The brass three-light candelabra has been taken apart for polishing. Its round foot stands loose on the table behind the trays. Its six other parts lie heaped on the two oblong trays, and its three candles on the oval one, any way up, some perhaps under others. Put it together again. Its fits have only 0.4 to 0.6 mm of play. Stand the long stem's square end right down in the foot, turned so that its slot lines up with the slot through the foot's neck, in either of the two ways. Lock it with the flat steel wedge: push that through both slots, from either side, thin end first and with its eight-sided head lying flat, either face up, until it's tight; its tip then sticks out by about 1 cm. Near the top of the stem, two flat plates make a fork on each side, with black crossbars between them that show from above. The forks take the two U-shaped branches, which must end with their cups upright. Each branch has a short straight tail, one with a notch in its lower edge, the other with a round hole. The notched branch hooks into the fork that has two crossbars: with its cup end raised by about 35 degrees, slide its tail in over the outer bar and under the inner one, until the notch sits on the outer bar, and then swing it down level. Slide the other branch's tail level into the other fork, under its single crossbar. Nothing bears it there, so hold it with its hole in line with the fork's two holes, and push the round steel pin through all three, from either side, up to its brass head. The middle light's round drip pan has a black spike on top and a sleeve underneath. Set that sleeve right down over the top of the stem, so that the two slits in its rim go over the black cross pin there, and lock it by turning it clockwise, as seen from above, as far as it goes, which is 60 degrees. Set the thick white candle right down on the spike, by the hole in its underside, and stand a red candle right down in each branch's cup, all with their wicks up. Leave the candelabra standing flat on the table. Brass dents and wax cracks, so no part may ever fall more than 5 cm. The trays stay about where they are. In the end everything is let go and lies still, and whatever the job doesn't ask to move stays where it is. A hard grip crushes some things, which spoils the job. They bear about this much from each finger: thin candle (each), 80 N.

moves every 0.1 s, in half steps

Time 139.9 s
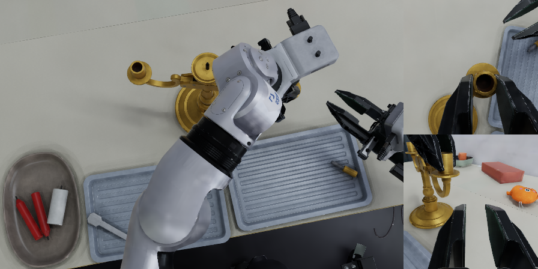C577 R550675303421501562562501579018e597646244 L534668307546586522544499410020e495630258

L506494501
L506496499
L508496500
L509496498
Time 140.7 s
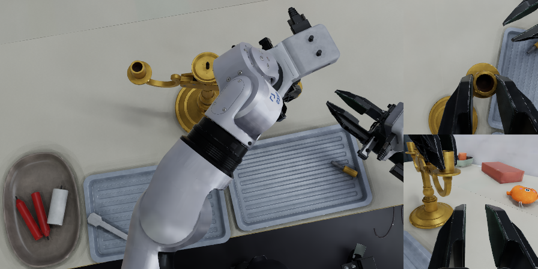C577 R550675303421501562562501579018e597646244 L535668307547586522543500410020e495630258

hold
hold
L494500501
L490500500
L485500501
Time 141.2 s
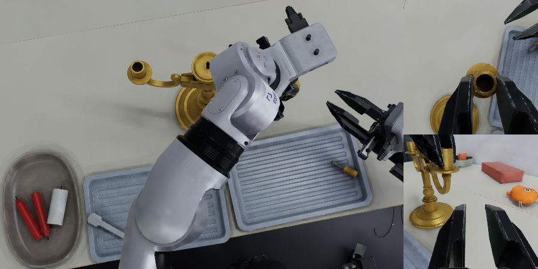C577 R550675303421501562562501579018e597646244 L533667307547586523544500410020e494629258

L486504499500502502490
L488504500
L486504499
L484504499
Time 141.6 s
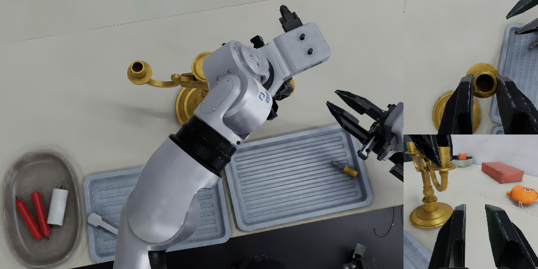C577 R550675303421501562562501579018e597646244 L531667307547586522543500410020e492629258

L486506499
L489506502
L489506502
L489506504
L491506502
L489506504
L491504502
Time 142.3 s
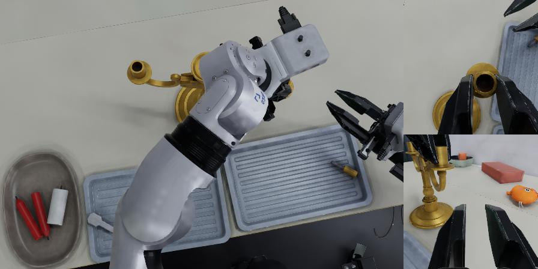C577 R550675303421501562562501579018e597646244 L531667307547585521541500409020e491630258

L491504502
L493502503
L495500503
L504498499
